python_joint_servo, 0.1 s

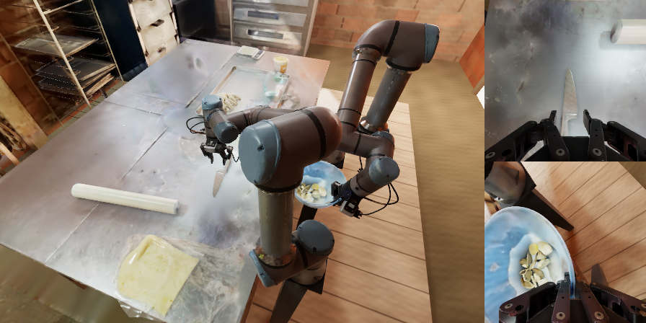R joints 179 -90 125 -115 -104 35, -57 67 106, 25 -17 -95, -79 53 -31, 6. L joints 46 -80 110 -120 -90 37, 462 54 130, -1 1 -100, 98 18 0, 50. Camera 77 727 949, 25 -63 -73, -93 -37 0
right.servo_j([3.117, -1.569, 2.179, -2.004, -1.824, 0.603])
right.gripper.move(0.006)
left.servo_j([0.808, -1.391, 1.923, -2.091, -1.564, 0.642])
left.gripper.move(0.050)

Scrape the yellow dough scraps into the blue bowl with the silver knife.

right.servo_j([2.875, -1.717, 2.258, -2.002, -1.857, 0.355])
right.gripper.move(0.000)
left.servo_j([0.971, -1.580, 1.970, -1.954, -1.557, 0.630])
